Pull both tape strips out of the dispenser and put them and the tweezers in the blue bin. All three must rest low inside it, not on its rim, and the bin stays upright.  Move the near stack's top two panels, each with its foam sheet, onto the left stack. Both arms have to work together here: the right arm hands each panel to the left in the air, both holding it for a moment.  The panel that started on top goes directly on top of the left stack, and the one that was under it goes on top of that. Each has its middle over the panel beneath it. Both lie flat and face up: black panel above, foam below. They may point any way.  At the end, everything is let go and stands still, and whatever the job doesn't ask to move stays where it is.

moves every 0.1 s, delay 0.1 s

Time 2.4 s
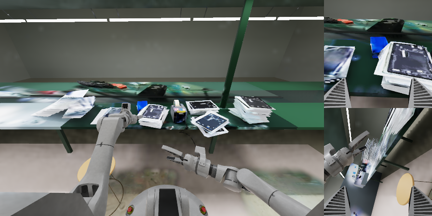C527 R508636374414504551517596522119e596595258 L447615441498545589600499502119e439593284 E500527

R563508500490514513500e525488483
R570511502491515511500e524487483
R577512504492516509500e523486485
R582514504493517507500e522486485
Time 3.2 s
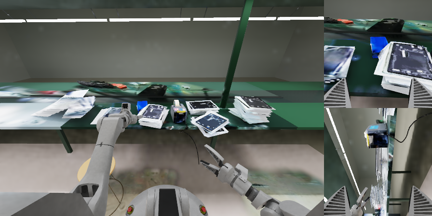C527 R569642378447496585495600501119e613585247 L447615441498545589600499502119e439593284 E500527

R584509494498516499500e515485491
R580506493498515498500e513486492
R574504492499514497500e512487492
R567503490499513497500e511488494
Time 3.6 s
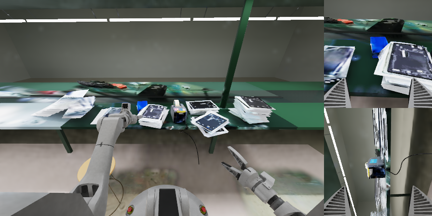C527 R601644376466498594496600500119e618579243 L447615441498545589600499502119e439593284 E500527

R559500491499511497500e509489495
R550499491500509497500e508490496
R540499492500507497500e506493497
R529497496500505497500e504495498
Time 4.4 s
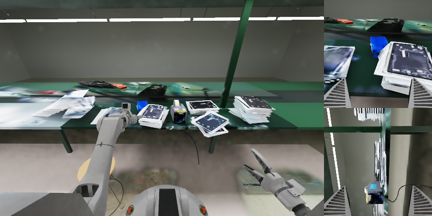C527 R625644372481500598500600500119e622575241 L447615441498545589600499502119e439593284 E500527

R502499500
R502499500
R502499500
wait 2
L502500500e499500500
L506499501501502499500e498500500
L513498501501504497500e496500499
L520498501502505496500e493500498
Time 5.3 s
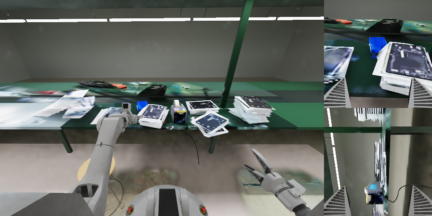C527 R626643372482500598500600500119e622575241 L449615441500545590600497501119e439593284 E500527

L525497500502506495500e491499497
L529497498502508494500e489499497
L533496497502509493500e487499496
L538495495502510492500e485498496
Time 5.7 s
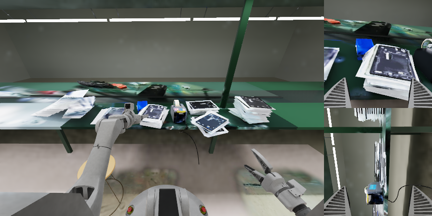C527 R626643372482500598500600500119e622575241 L460613441513541590599489491119e435593283 E500527

L540495491502511491500e483498495
L541495487502511489500e482498493
L542494484502511488500e481497493
L541494480501512488500e480496493
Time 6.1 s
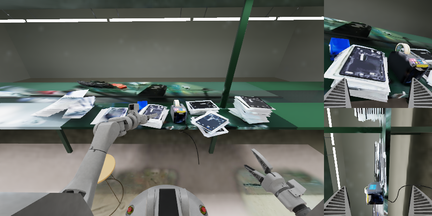C527 R626643372482500598500600500119e622575241 L478610437533535588593475475119e429592281 E500527

L539494477500512487500e479495493
L537493474499511485500e479494493
L533492472498510484500e478493492
L527491471497509484500e478492492
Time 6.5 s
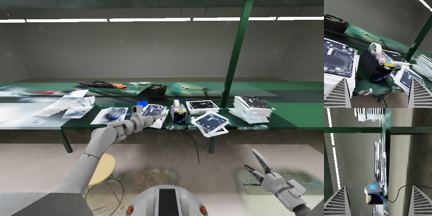C527 R626643372482500598500600500119e622575241 L496606427554526580580456460119e421590278 E500527

L522491471496508484500e478491492
L517491471495507483500e479490492
L510491473494506483500e479490492
L503492476492504483500e480489492
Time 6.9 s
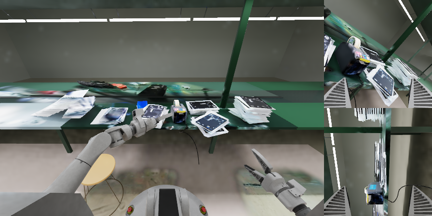C527 R626643372482500598500600500119e622575241 L506600415568515571561435455119e413586275 E500527

L498493479491503483500e480488493
L493494483491501483500e481487493
L487496487491500484500e482487493
L482499491490498485500e483487493
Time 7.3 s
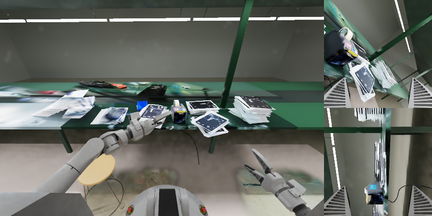C527 R626643372482500598500600500119e622575241 L506596406574503567537415463119e405581272 E500527

L479501495490497485500e484487494
L476504497490496486500e485487494
L472506500490495488500e486487494
L471509502490495489500e487488495
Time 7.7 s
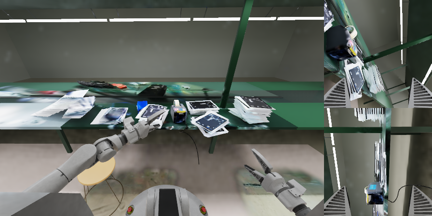C527 R626643372482500598500600500119e622575241 L497596404571498571519404478119e399576270 E500527

L472510503490494490500e489488496
L471512505491494491500e490489496
L473512504492494493500e491490496
L474512504492494494500e492491497
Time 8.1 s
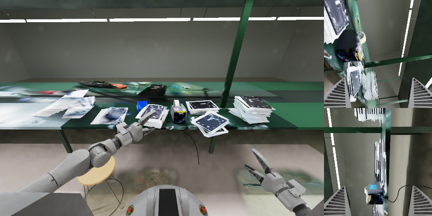C527 R626643372482500598500600500119e622575241 L487600405565498576507401492119e395572268 E500527

L478511503493495495500e494492497
L483510502495496496500e495494498
L487508502497497497500e497496499
L491505501498498499500e498497499
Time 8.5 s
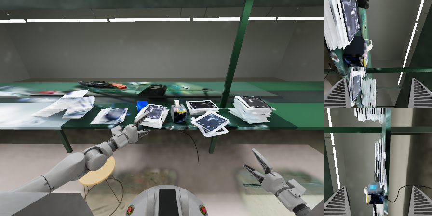C527 R626643372482500598500600500119e622575241 L480603406560499580500400499119e393570267 E500527

L494503501e499499499
L498501501
hold
hold
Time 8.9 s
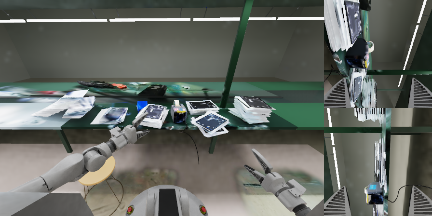C527 R626643372482500598500600500119e622575242 L479604406560500580501400500119e393569267 E500527

hold
B503496505
B506492509
B509488513
B512485515
B513483515
B514482515
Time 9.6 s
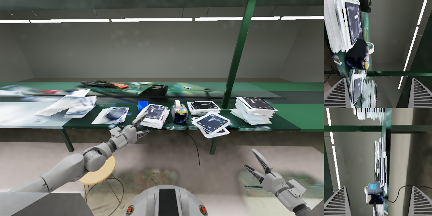C528 R624645372481500598500600500119e621576241 L478606405559500581500400500119e392571266 E500527

B514482515
B514482515
B514482515
B514482515
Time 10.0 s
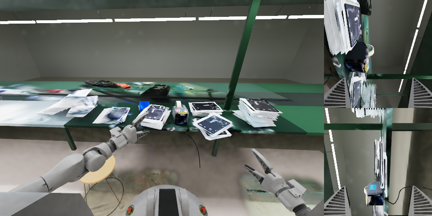C527 R626640375481500598500600500119e622572243 L479601408559500580500400500119e393566269 E500527

B514482515
B514482515
B514482515
B514482515
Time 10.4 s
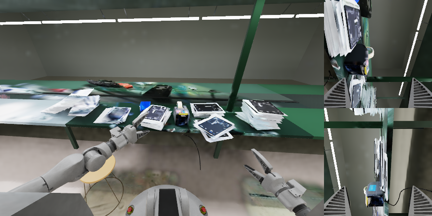C527 R625642372481500598500600500119e622574241 L478603405559500581500400500119e393568265 E500527

B514482515
B514482515
B514482515
B514482515
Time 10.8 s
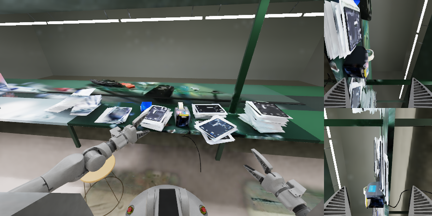C527 R627646371482500598500600500119e623577240 L480606405559500580500400500119e394572265 E500527

B514482515
B514482515
B514482515
B514482515
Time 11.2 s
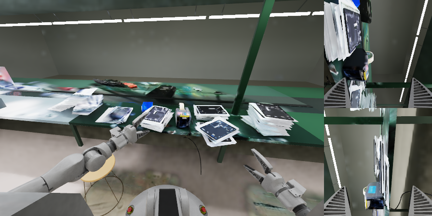C527 R627645376481500598500600500119e624577244 L480606409559500581500400500119e395571269 E500527

B514482515
B514482514
B513482514
B513482514
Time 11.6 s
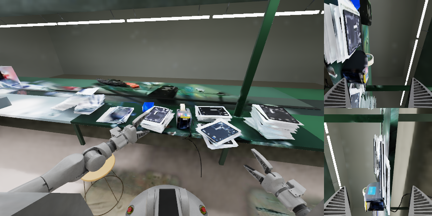C527 R625640378481500598500600500119e621571246 L478600412559500580500400500119e392566272 E500527

B513482515
B514482515
B514482515
B514482515
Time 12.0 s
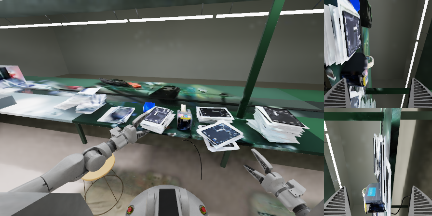C527 R625645374481500598500600500119e621576243 L478606408559500580500400500119e392571268 E500527

B514482515
B514482515
B514481515
B513481515
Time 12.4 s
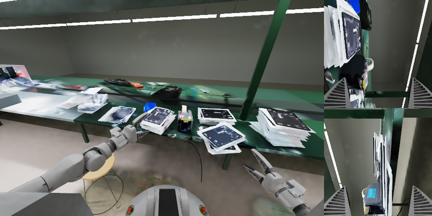C527 R625642372482500598500600500119e621574241 L478603406559500580500400500119e392568267 E500527

B513481515
B513482515
B514482515
B514482515
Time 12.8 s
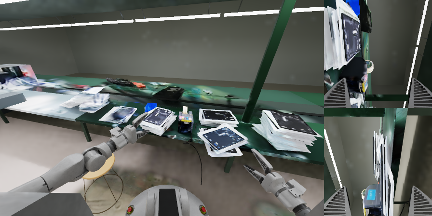C527 R623645372481500598500600500119e619577241 L476606406559500581500400500119e390571266 E500527

B514482515
B514482515
B513482515
B513482515
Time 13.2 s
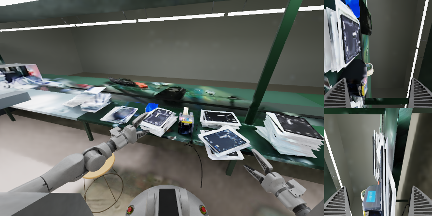C528 R622648371481500598500600500119e620580240 L475609404559500581500400500119e390574263 E500527

B513481515
B513481515
B513481515
B514481515
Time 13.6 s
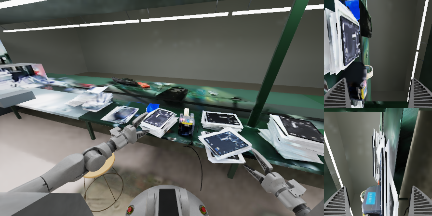C527 R626642375481500598500600500119e622573243 L479602408559500581500400500119e393568269 E500527

B511486510
B508490506
B504493502
hold
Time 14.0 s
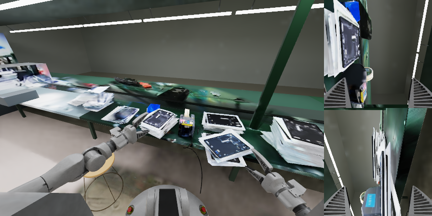C527 R625637374481500598500600500119e621569242 L478598407559500581500400500119e392563267 E500527

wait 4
R500500502
R500501503
R498502505500500501479
R496503507500500501479
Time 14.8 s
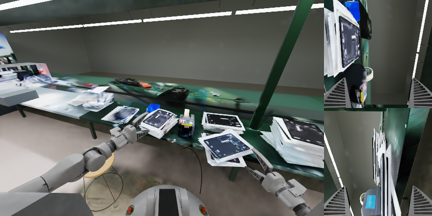C527 R626637374482500598501600500113e621569243 L478598407559500581500400500119e392563267 E500527

R495504508500500501473
R495505509500500500484
R494506509500499500473
R495505509500499501484e490511505
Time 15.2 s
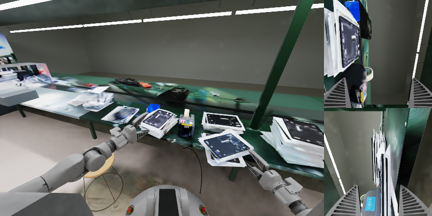C527 R625638378482500598501600501072e619572245 L478598407559500581500400500119e392563267 E500527

R495504509500500501474e490511504
R496505508499500501484
R495507507499499500473
R496504510500499500483
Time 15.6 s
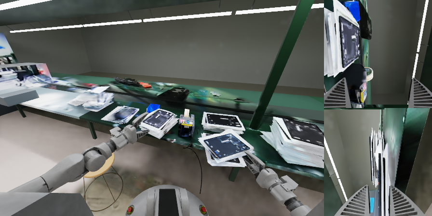C527 R625640381482500598501600500030e616575247 L478598407559500581500400500119e392563267 E500527

R494503512500500501489
R493502513
R493502513
R493502513
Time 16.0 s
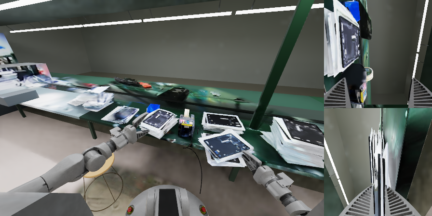C527 R624640386483500599500600500019e614577250 L478598407559500581500400500119e392563267 E500527

R494501508
R495501503
R495502500500499500482
R495502500500499500482
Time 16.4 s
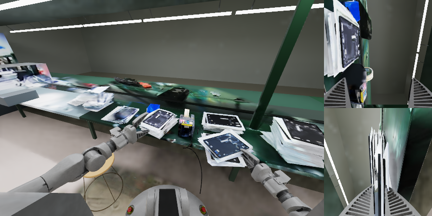C527 R624640388483499599500600501009e613578252 L478598407559500581500400500119e392563267 E500527

R495502500500499500492
R496502500500499500492
R498501500500499500492
R499496500
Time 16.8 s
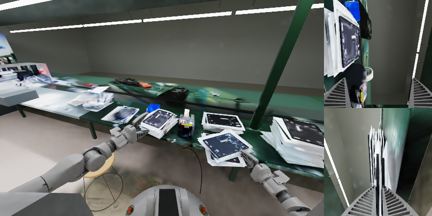C527 R623640388482499598500600501009e613578252 L478598407559500581500400500119e392563267 E500527

R499490500
R503482500
R506477500
R505485499
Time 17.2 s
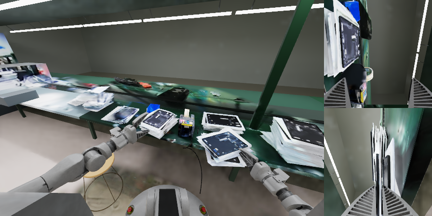C527 R621635388481499598499600500009e616575250 L478598407559500581500400500119e392563267 E500527

R505494499
R506498500
R506497501
R506496502
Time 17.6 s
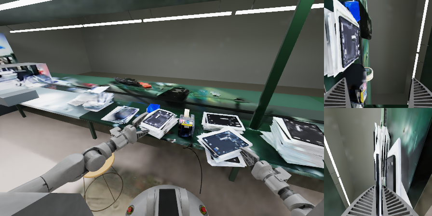C527 R621635388481500598500600500009e618573248 L478598407559500581500400500119e392563267 E500527

R505496502
R504497501
R503498500
R502499500
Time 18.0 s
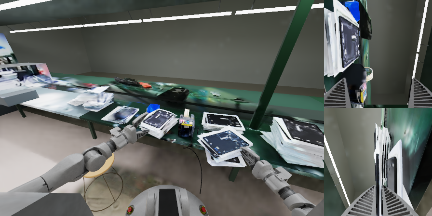C527 R622634388481500598500600500009e618573248 L478598407559500581500400500119e392563267 E500527

hold
hold
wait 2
R496494500
R491488499
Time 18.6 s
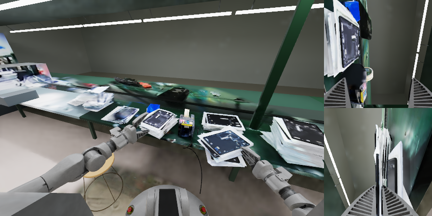C527 R622633388482499598500600501009e619572247 L478598407559500581500400500119e392563267 E500527

R484480495 L500500500500500500494
R480475493 L500500500500500499494
R478476492
R478478492 L500500499500500500495
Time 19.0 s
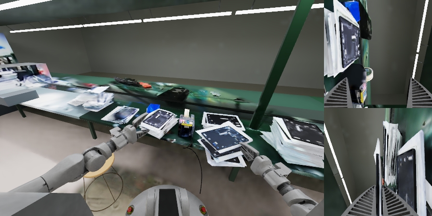C527 R617623388482498598499600502009e625564243 L478598407559500581500400500112e392563267 E500527

R477476492e512476486 L501500499500501500494
R477474492e510476487
R482494488497498500492
R482494489497498500492 L500500499500500500494
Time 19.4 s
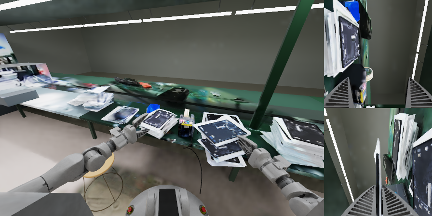C527 R608612385482498598500600502009e630553240 L478598407559500580500400500107e392563268 E500527

R481479493 L500500499500500500495
R475473493e509470500
R481488493e503485494
R482500487495499500492 L500500500500500500494
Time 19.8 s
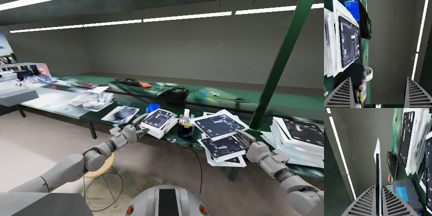C527 R602600386481496598500600504009e633545240 L478598407559500580500400500101e392563267 E500527

R478487491497499500492 L500500500500500500494
R473493487496498500492e498496481
R474501486495499500492e495508475 L500500500500500500495
R475488494 L500500500500500500495
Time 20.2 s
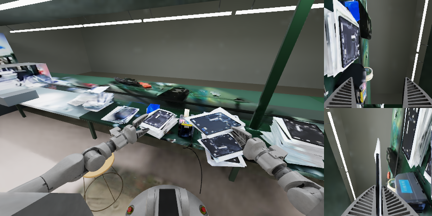C527 R594594384480499598500600501009e633541237 L478598407559500580500400500094e392563267 E500527

R482488498
R480492502500498500492e496512494 L500500500500500500494
R476494505e495516498 L500500500500500500494
R473490511 L500500500500500500491
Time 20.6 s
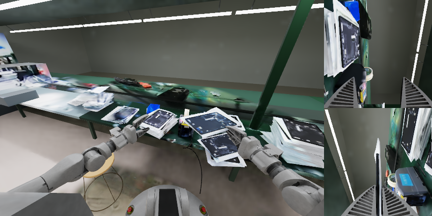C527 R586591383480501598500600499009e632544233 L478598407559500580500400500085e392563267 E500527

R472490514502499500492 L500500500500500500495
R471488517502498499492e494523509 L500500500500500500491
R471486518503498499492e488532502 L500500500500500500494
R474489515503499501492 L500500500500500500491
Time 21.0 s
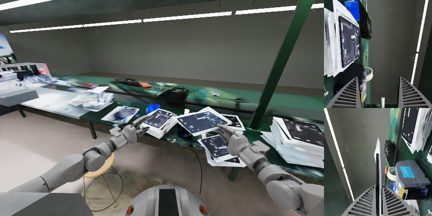C527 R575591387478502597501600498009e631551237 L478598407559500580500400500074e392563267 E500527

R474488516 L500500500500500500495
R473489516502498501492 L500500500500500500492
R472490515e484528506 L500500500500500500494
R471492514e482528507 L500500500500500500491
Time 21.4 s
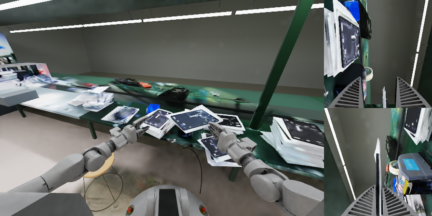C527 R563590392476500597500600500009e625563239 L478598407559500580500400500061e392563267 E500527

R472496513501499501492 L500500500500500500494
R473493514501498500492 L500500500500500500492
R473493514 L500500500500500500495
R473494514 L500500500500500499491
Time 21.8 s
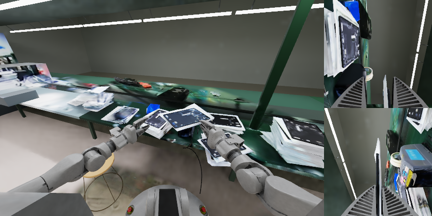C527 R552590397474501597500600499009e619572243 L478598407559500580500400500050e392563267 E500527

R473495514502499500492 L500500500500500499494
R475496516 L500501500499500500491
R476497517501498500492 L500501500499500500495
R477498519 L500500500500500500491
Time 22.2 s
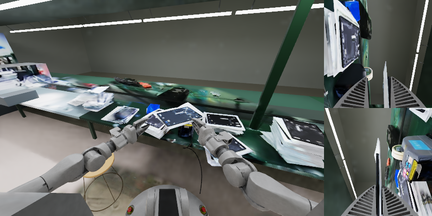C527 R544590401473500596500600500009e613578248 L478598407559500580500400500039e392563267 E500527

R477500520 L499499500500500500494
R478501522
R480501523
R480502524
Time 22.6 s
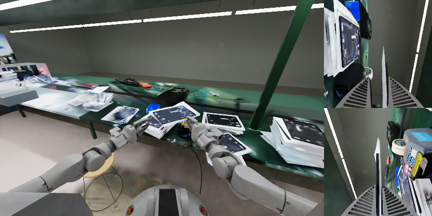C527 R537592409473500596500600500009e606583255 L478598407559500580500400500032e392563267 E500527

R480503524
R480503523
R481503521501498500492
R483502518
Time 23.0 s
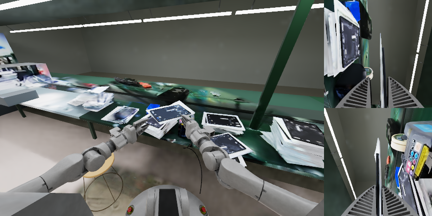C527 R530595420472500596500600500009e598587264 L478598407559500580500400501032e392563267 E500527

R486501515
R486501512
R487501511
R487501510
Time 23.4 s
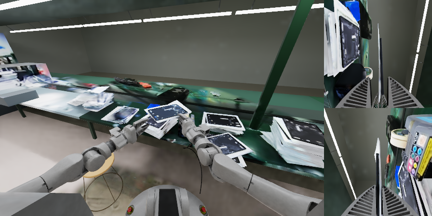C527 R527596425472500596500600500009e594588268 L478598407559500580500400501032e392563267 E500527

R488500508
R489499506
R492498503
R492499503
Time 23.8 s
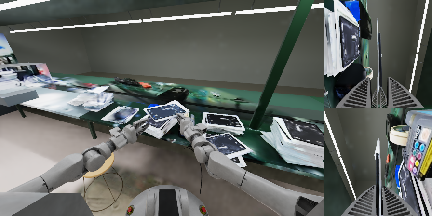C527 R525597428472500596500600500009e590589271 L478598407559500580500400501032e392563267 E500527

R491500503
R491500504
R491500504
R492500503
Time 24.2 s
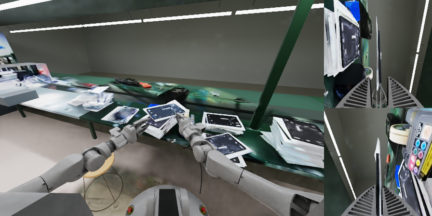C527 R524598430472500596500600500009e589589273 L478598407559500580500400501032e392563267 E500527

R492499501
R494498499
R494498499
R495498499
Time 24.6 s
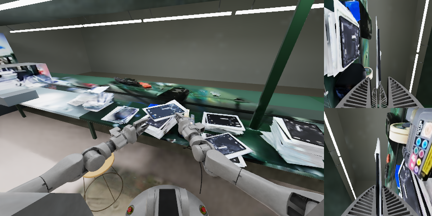C527 R523598431472500596500600500009e588589274 L478598407559500580500400501032e392563267 E500527

R495499498
R496499499
R497499499
hold
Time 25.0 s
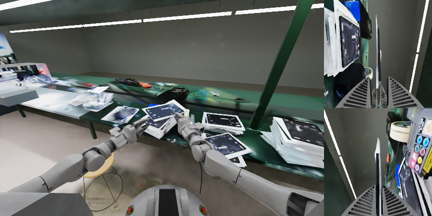C527 R522597431471500596500600500009e588589274 L478598407559500580500400501032e392563267 E500527

hold
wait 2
L504500505
L508500510
L510499513501499500500
